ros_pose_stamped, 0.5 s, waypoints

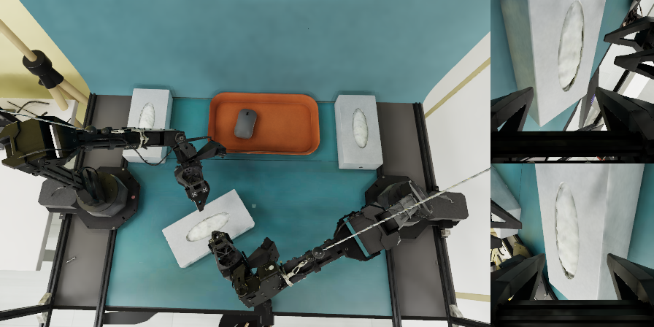R -134 90 98, 63 38 -68, -57 -37 -73, 64. L -24 159 119, -67 -25 -70, -56 -44 70, 65. Camera -214 18 1021, 33 1 -95, 3 -100 0
right_pose: {position: {x: -0.1337, y: 0.0902, z: 0.0983}, orientation: {x: -0.803, y: 0.441, z: -0.201, w: 0.347}}
right_gripper: {position: 0.0636}
left_pose: {position: {x: -0.0243, y: 0.1586, z: 0.1189}, orientation: {x: 0.809, y: -0.440, z: -0.256, w: 0.293}}
left_gripper: {position: 0.0646}

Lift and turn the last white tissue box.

right_pose: {position: {x: -0.1457, y: 0.0938, z: 0.1113}, orientation: {x: -0.803, y: 0.444, z: -0.190, w: 0.349}}
right_gripper: {position: 0.0643}
left_pose: {position: {x: -0.0274, y: 0.1633, z: 0.1112}, orientation: {x: 0.818, y: -0.406, z: -0.278, w: 0.297}}
left_gripper: {position: 0.0642}
